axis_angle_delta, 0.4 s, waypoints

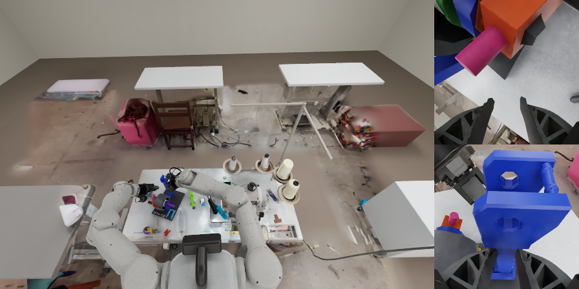R 531 267 154, 28 67 -69, 92 -38 0, 20. L 548 357 79, 44 -52 -73, -5 80 -60, 33. Camera -71 -56 1216, 66 -2 -75, -5 -100 -2

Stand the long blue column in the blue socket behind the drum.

right position: 0.0 0.0 -2.0; rotation: 0.80 -0.60 0.03 0.4; gripper: 0.7
left position: 0.0 0.0 0.0; gripper: 3.4
